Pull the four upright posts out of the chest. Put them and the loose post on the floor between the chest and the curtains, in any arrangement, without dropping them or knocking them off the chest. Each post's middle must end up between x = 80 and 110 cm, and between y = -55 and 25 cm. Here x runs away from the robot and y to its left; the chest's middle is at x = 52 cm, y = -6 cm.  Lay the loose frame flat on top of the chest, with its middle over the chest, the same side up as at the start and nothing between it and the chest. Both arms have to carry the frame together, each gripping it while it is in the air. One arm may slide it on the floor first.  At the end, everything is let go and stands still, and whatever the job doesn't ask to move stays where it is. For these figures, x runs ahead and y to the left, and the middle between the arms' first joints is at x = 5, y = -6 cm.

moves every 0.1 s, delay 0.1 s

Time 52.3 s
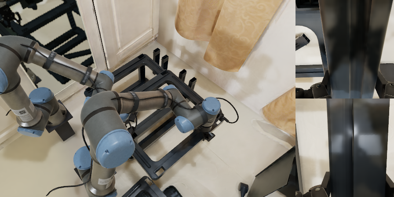C556 R568784380503600503564500423062 L455783394478594526423500436057

R492502511 L494500510
R489502515 L491501514
R490502515 L492500513
R490502514 L492500513
R490502514 L492500513500499500490
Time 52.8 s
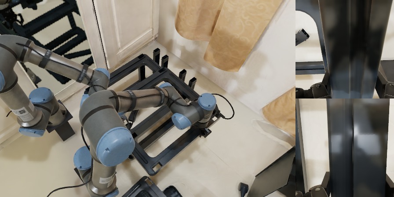C556 R565785386503600503564500423062 L451784400477594526423499436057

R490501514 L492501514
R490501514 L492501514
R493501510 L495500510
R493502510 L495500509
R492502511 L494501510
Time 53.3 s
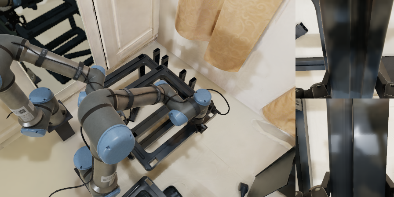C556 R561785391504600503564500423062 L448784405477594526423499436057

R489502514 L491501513
R490501514 L492501514
R490502514 L492500514
R490502514500499500490 L492501514
R490502514 L492501513
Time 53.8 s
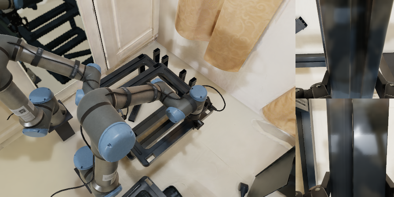C556 R557786397503600503564500423062 L444785411477594526424499436057

R490501514 L492501514
R493501510 L495500510
R492501510 L494500510
R492502510 L494500510
R490502514 L491501513
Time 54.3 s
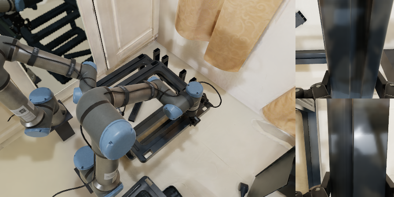C556 R554786402503600503564500423062 L440786416477594526424499436057

R490502514 L492501514
R490502514 L492501514
R490502514 L492501514
R490502514 L492500513
R490502514 L492501514
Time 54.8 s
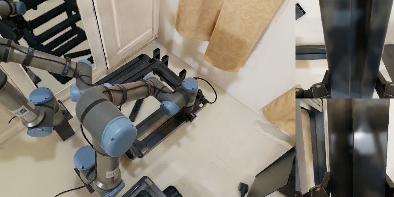C556 R550787409504600503564500424062 L436787422477594526424499436057

R493501510 L494500509
R493501510 L495500510
R492502511 L494500510
R490502514 L492501514
R490502514 L491501513
